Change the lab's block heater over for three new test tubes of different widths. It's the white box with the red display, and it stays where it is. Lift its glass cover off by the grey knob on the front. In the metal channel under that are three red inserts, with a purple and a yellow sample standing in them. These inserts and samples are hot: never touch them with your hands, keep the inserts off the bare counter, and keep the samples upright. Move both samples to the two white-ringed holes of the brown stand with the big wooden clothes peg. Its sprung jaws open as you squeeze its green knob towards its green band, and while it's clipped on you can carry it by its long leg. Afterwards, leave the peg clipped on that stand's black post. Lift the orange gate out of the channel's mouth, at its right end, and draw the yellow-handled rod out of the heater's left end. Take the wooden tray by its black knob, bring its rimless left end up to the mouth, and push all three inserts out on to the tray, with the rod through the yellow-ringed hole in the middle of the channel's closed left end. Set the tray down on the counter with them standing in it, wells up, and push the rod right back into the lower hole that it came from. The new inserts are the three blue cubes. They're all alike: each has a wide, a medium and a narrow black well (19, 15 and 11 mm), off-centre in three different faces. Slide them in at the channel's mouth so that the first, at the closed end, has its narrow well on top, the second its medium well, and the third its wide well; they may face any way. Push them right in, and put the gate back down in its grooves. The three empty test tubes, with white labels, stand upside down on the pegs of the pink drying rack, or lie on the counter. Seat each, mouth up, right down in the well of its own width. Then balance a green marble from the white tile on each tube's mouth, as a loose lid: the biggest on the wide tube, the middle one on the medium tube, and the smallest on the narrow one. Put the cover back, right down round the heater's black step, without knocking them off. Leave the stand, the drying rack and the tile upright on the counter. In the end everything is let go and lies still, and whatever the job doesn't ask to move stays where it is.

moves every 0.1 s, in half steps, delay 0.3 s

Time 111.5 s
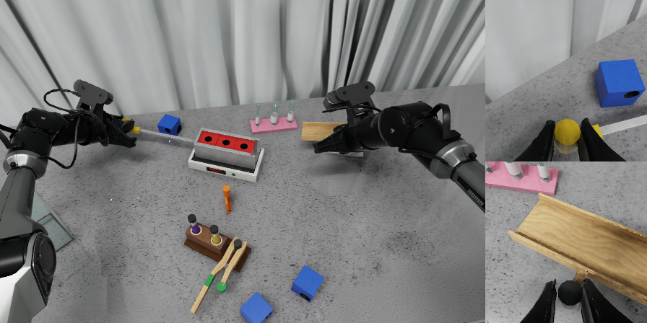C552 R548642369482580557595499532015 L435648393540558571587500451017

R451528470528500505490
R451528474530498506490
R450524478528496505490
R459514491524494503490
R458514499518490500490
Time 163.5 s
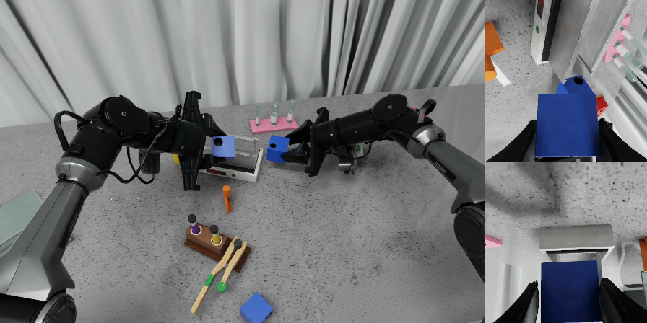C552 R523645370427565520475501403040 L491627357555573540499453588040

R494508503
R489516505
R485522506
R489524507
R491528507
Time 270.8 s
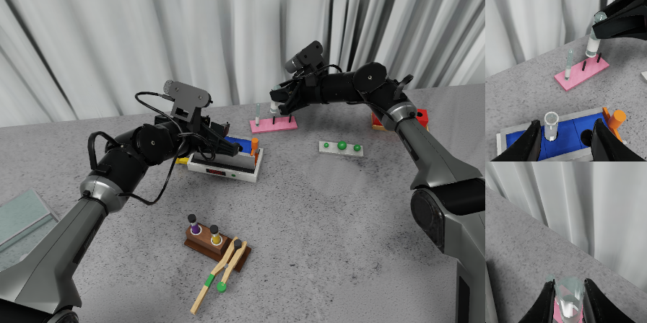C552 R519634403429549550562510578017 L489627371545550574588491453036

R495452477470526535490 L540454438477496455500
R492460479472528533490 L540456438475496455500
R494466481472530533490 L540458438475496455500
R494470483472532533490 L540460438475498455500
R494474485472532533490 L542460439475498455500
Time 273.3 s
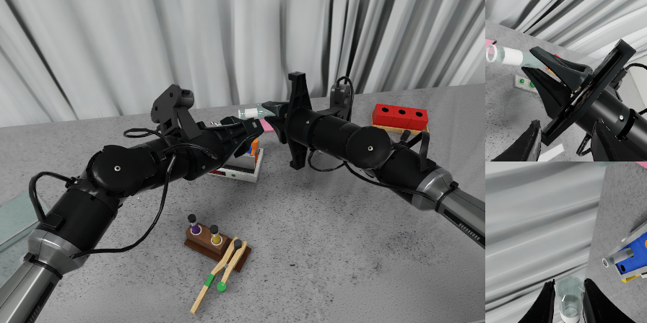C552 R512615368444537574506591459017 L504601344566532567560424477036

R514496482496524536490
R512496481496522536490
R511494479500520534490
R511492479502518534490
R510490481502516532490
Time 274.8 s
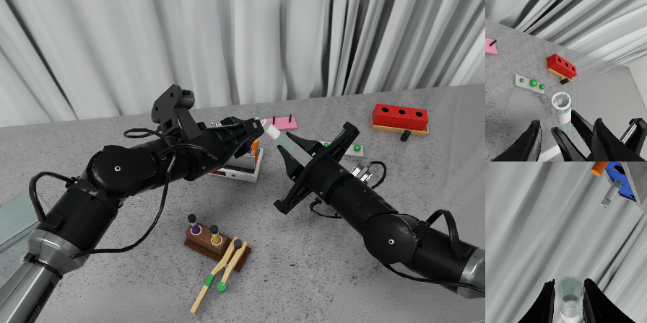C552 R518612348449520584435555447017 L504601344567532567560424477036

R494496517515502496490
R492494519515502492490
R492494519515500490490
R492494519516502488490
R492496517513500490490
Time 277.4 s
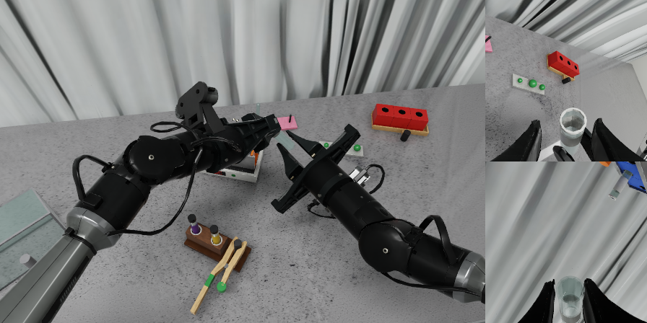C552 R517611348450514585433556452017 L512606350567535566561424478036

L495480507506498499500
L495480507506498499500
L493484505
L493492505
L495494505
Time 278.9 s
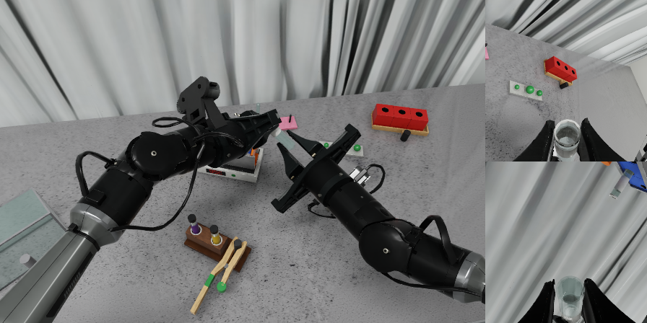C552 R518611348450513586433556452017 L512604351567533567561424476017

hold
hold
hold
hold
R500502500498500500521
R500502500498500500521
R500502500498500500516
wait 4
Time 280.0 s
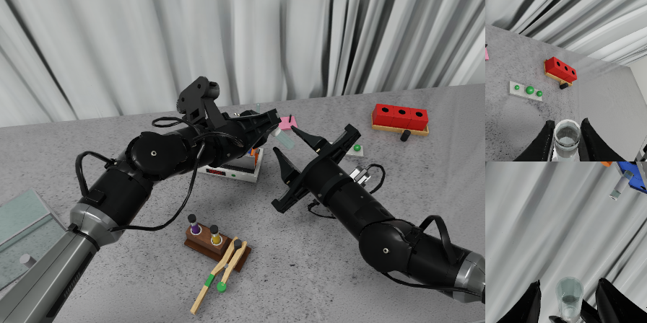C552 R518611348450514586433556452037 L512604351567532567561424476017

hold
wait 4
R508496485
R518492468
R530492449
R536498440
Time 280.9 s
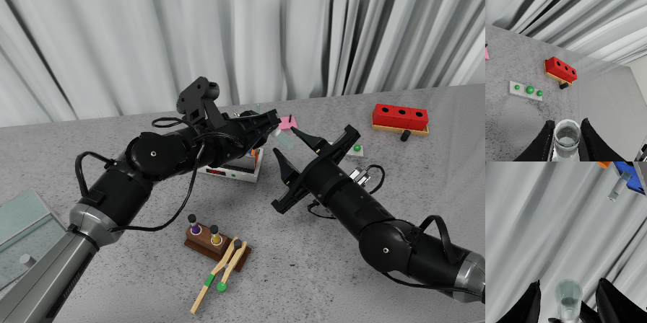C552 R518611348450514585433556451037 L512604351567532567561424476017

R525504459
R513508479
R520512519502506486492 L483490490505504509490
R535516547503512474492 L468480478510508517490
R536516553503512472500 L467478476512510520490
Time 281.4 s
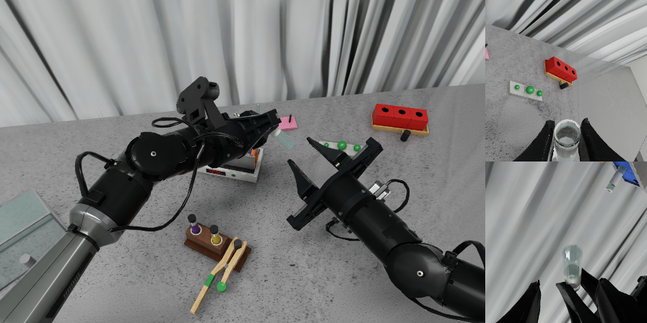C552 R523608339450513586432555452037 L512604351567532567561424476017

R525518557504508466500 L467488486517514526490
R517524560503504458500 L468496498520516533490
R510524564504498450500 L474508515525518539490
R506524563504496448500 L480516528527520542490
R501522557504492448500 L488534547527520542490
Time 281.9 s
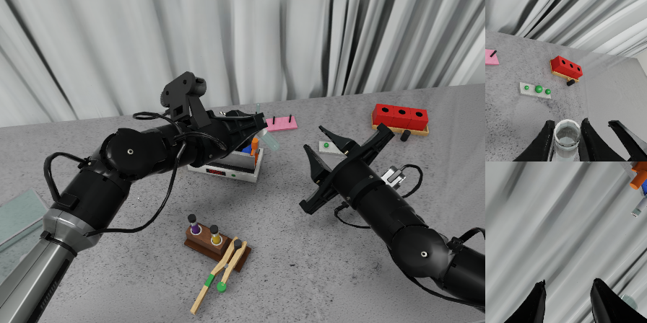C552 R530608348458515590437567460030 L506601349567535566566432468017

R497522554504490448500 L493548560525520543490
R496520550506486450500 L496556566525520541490
R494520548506484452500 L498560568525520541490
R490518545506482452500 L496560568525522541490
R489516543508480451500 L496562566525522539490
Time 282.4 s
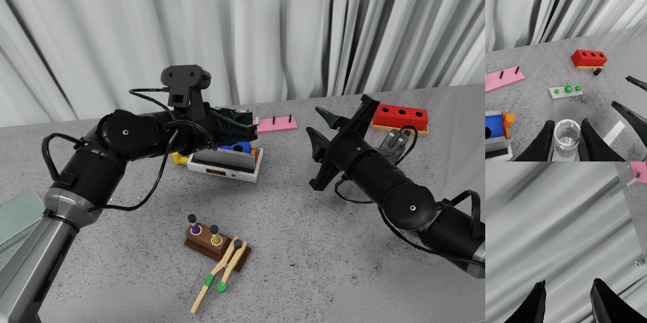C552 R531610361463524590468587463030 L502607357565542563576463446017

R491512527504484466500 L497540544517516526490
R491510525506484468500 L497540542517516526490
R489508527506482465500 L494542546519520528490
R491506521505486472500 L496528534515516522490
R491506523508484471500 L500514516508510513490
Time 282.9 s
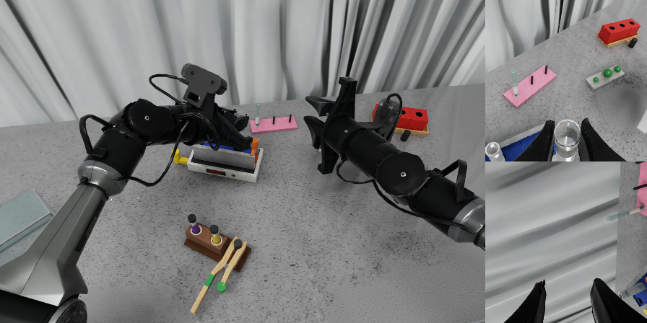C552 R530612369460529587496594466030 L500620369563549560573488433017

R491504527508480467500 L502496504505504505490
R488502531513476461500 L502484500
R488502531515474460500 L502484498
R486500529515474463500 L502484498
R487498527514474465500 L502486498
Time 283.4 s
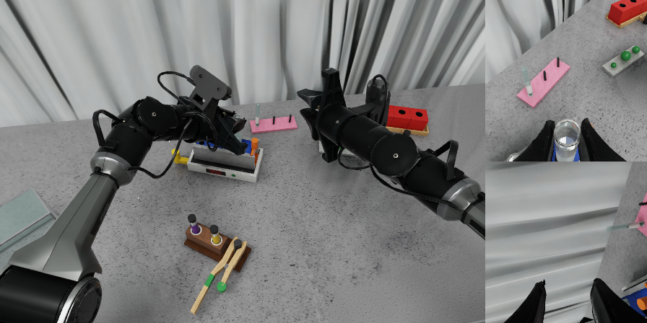C552 R528613375457533584523594475030 L499626373562552559569499427017

R485496524516472466500 L500488498
R483494522516470468500 L500490498
R481494520516470468500 L500510498
R482494518516470470500 L500530500
R482494516518470472500 L500532500
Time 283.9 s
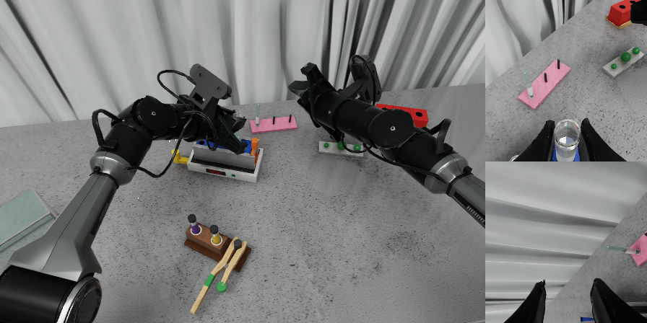C552 R526615381453535581549587491030 L499625373562551559569500427017

R482494514520468470500 L500526502
R482494514520468472500 L500514502
R480492512519466474500 L500512500
R479492509519466476500 L500512500
R479492508519466478500 L500512500
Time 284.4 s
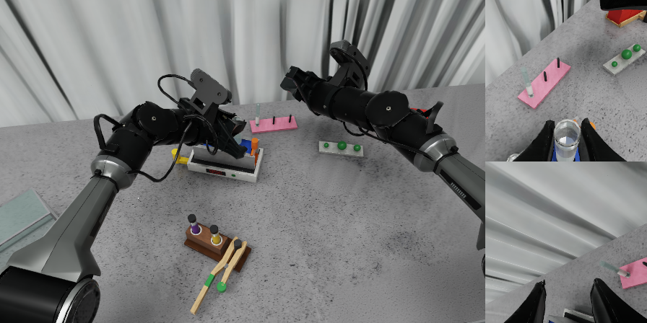C552 R524617388447538576569571514030 L499627373563550559568502427017

R479494506521466480500 L500510500
R479494506521466480500 L500508500
R479496504520464482500 L500506500
R479496504520464482500 L500504500
R480500500520462484500
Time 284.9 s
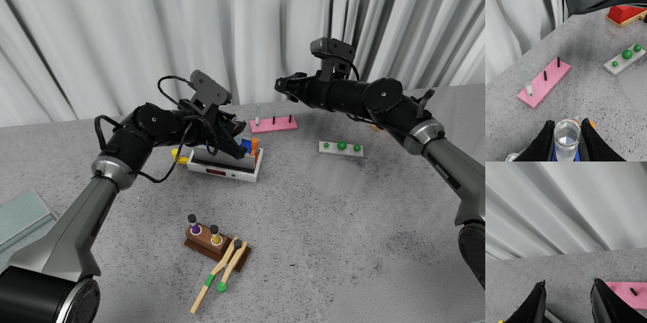C552 R521621394439541568578546542030 L499628373563550559568501427017

R480500500520462486500
R480504498520462486500
R480506496520460488500
R481504494519462492500
R481500490517464496500
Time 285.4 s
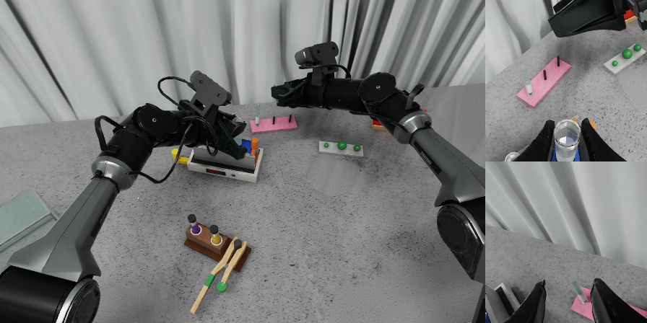C552 R520629398433545560573522565030 L499628373563550559568501427017

R482490486514470500500
R482480484509474505500
R482472482507478509500
R482468480505480511500
R482466480503482512500
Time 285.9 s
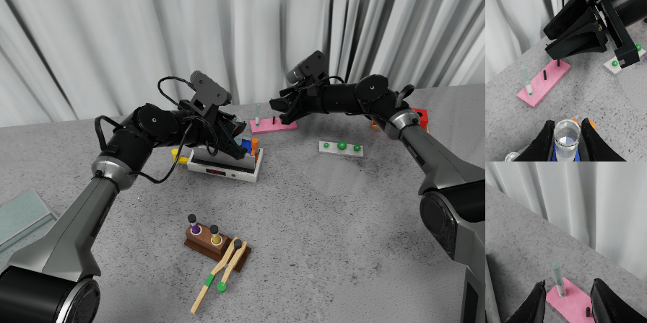C552 R520639401429548551560502580030 L499628373563550559568501427017

R483466478503482512500
R483466478503482512500
R483462478502484514500
R483454476500488516500
R483448476498490518500
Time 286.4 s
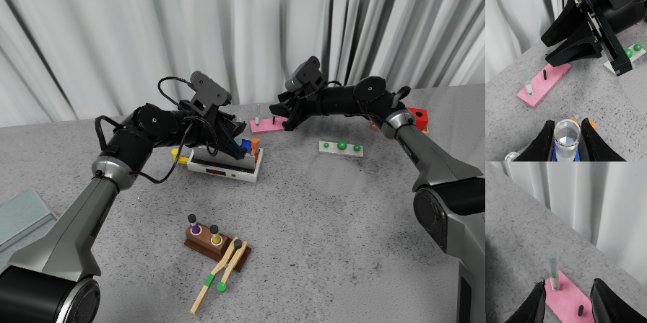C552 R520643402427549548553496585030 L499628373563550559568501427017

R481444476496492520500
R481444476496492520500
R483446474496494520500
R485450478496496518500
R488458484498498514500
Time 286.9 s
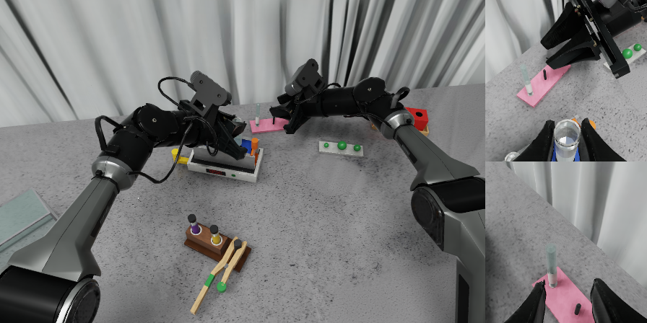C552 R520645402426549546550494587030 L499628373563550559568501427017

R493476489497498508500
R497494494
hold
hold
hold
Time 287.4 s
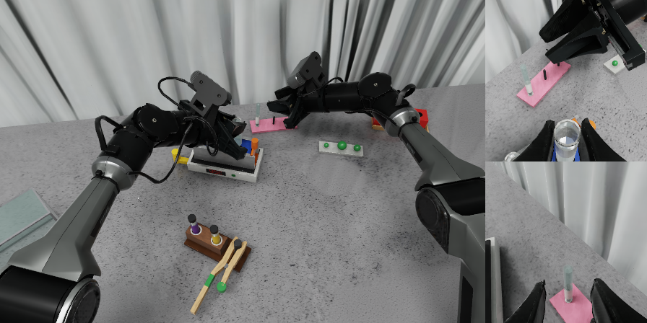C552 R518638400422544543548499588030 L499628373563550559568501427017

hold
L500506500
L500512500
L500514500
L498516502
L498516502
L498512502
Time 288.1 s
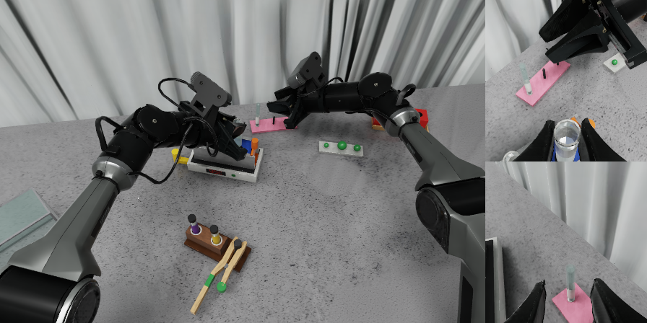C552 R518638399421544543548499588030 L499630373563551559568500427017

L500512502
L500514502
L500516502
L500520500
L500520500
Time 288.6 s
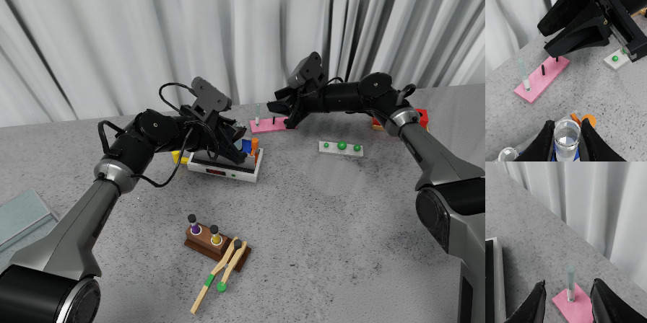C552 R518638399421544543548499588030 L499632373563551559568500427017

L500522500
L500520500
L500522500
L500522500
L500520500
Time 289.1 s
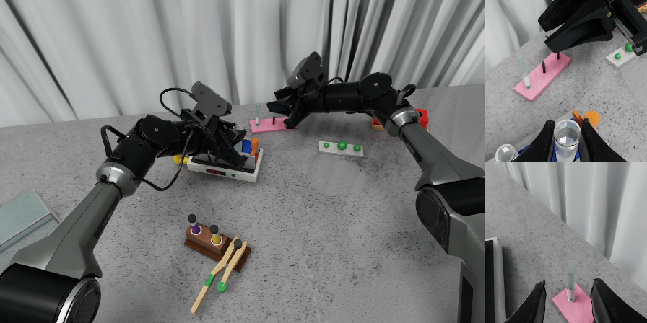C552 R518638399421544543548499588030 L499635373563550559568500427017

L500520500
L500522500
L500520500
L500514498
L500508498
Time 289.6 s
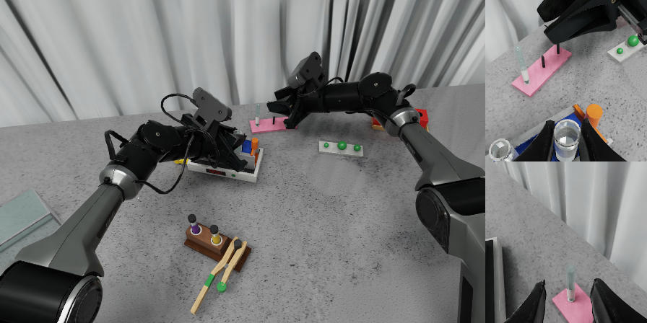C552 R518638399421544543548499588030 L499638373563550559569500427017

L500506498
L500504498
L500504498
L500504498
L500504498
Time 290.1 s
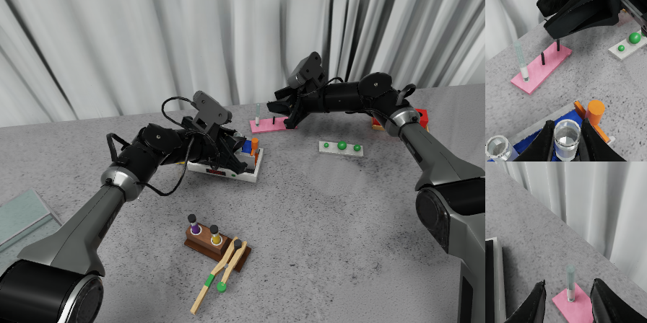C552 R518638399421544543548499588030 L499640373563550559569500427017

hold
hold
hold
hold
R489512507
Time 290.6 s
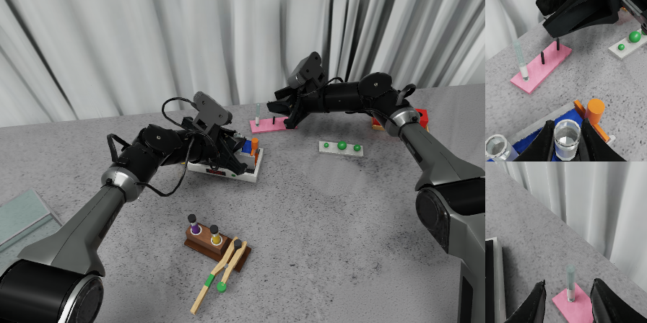C552 R518638399421544543548499588030 L499640373563550559568500427017

R478526515
R478522513
R474522513
R474516513
R474514513
R481508510
R483504508
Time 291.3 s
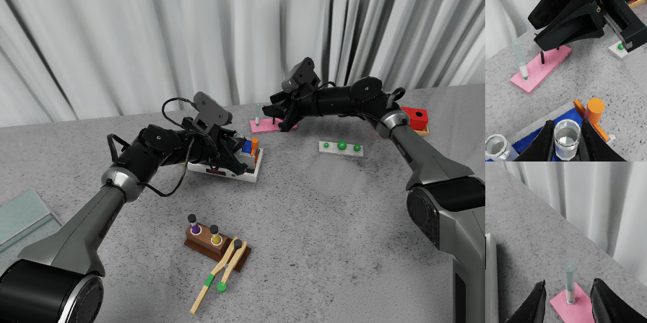C552 R515644402422545542548500588030 L499640373563550559568500427017

R483500508
R483500508
R483502508
R483504508
R483502508
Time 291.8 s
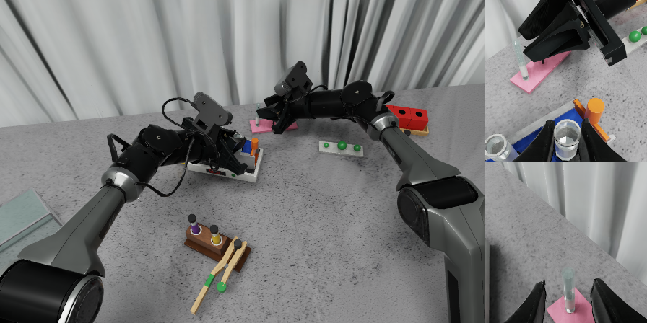C552 R512647403422545542548501588030 L499640373563550559568500427017

R487498505
R490492503
R494488501
R494486501
R494486501
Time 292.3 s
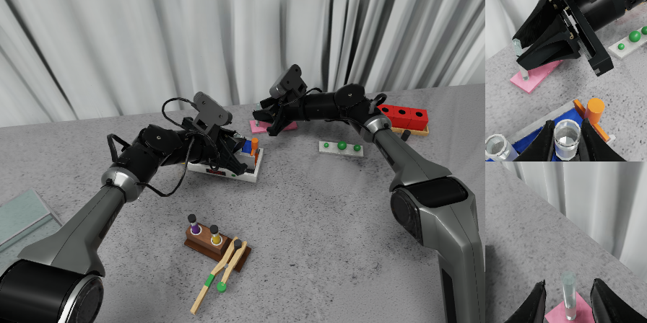C552 R510650404422545542548501588030 L499640373563550559568500427017

R494486501
R496488502
R498492500
R498494500
R500496500
R500496500
R500496500
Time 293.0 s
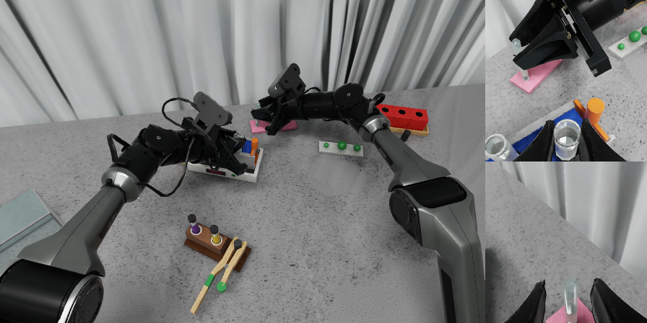C552 R509649405422545543548500588030 L499640373563550559568500427017

hold
R500496500
R500496500
R500496500
R500498500500502502471
R500496500500502502471
R500498498500500500486
R500504498500500500492
R500506498498500502492
R500504498498500502492
hold
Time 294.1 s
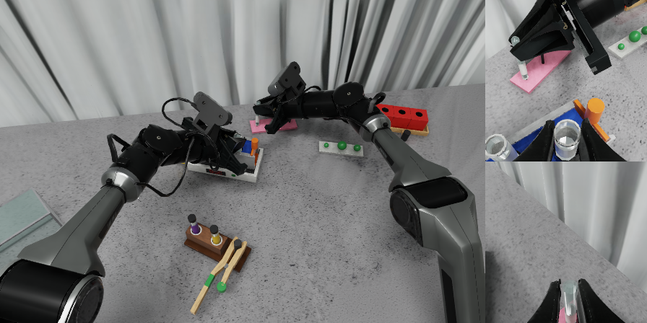C552 R509648405422544544548499588009 L499640373563550559568500427017

hold
hold
hold
R500492500 L500500500498500500514
R502482500 L500500500498500500511
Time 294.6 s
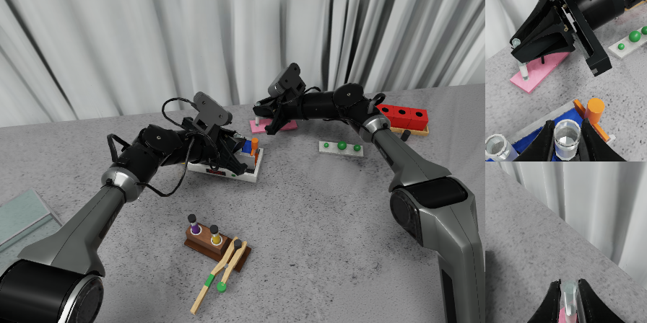C552 R509648404422544543548500588009 L499640373563550559568500427017

R502462500 L500500500500500500508
R502446498
R502436496 L493482493
R502432496 L484466484
R502452498 L477452477
